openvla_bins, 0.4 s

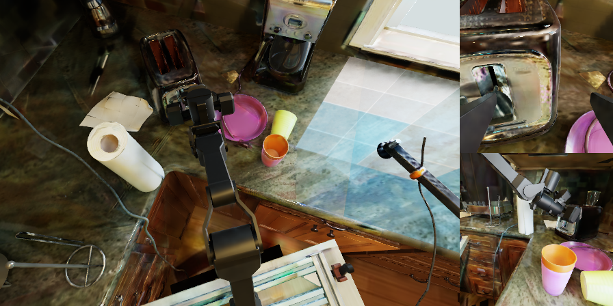R -96 -167 750, -21 -65 73, 97 -22 9, 85. Camera 758, 0 -39 -92

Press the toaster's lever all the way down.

127 133 139 128 128 128 255
